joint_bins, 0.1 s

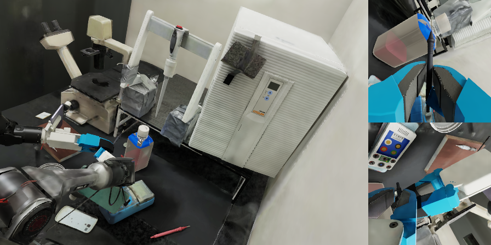R joints -8 70 -37 58 49 -96, 359 -138 125, 57 52 -64, -24 84 48, 14. L joints -32 107 -41 18 -56 65, 398 -129 132, 60 -80 -10, -30 -33 90, 9. Camera -220 -494 806, 81 19 -56, 39 -88 28

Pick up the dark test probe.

128 128 128 128 128 128 43 128 128 128 128 128 128 0
